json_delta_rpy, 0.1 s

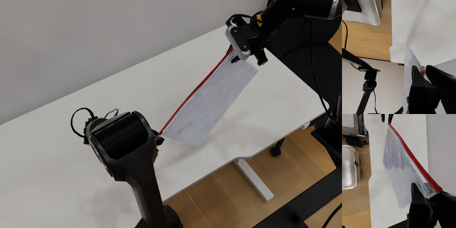R 276 -105 388, 34 30 -89, 94 -6 33, 20. L 253 167 219, -3 -72 -70, 99 9 -13, 23. Camera -210 408 1064, 49 -31 -81, -54 -84 0

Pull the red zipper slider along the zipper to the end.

{"right": {"grip": 0.00}, "left": {"position": {"x": 0.2, "y": 0.3, "z": -0.5}, "grip": 0.24}}
